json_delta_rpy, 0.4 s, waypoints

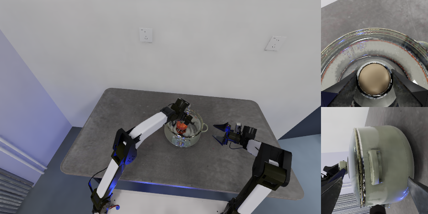R 422 -276 130, 49 84 -25, -14 -20 -97, 87. L 471 -91 182, 55 -46 -70, -64 -77 1, 44. Camera -90 37 855, 68 4 -73, 9 -100 3

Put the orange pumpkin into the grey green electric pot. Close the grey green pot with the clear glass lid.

{"right": {"grip": 1.00}, "left": {"position": {"x": 0.1, "y": 0.4, "z": -0.9}, "rotation": {"roll": -0.6, "pitch": -0.7, "yaw": 0.0}, "grip": 0.00}}
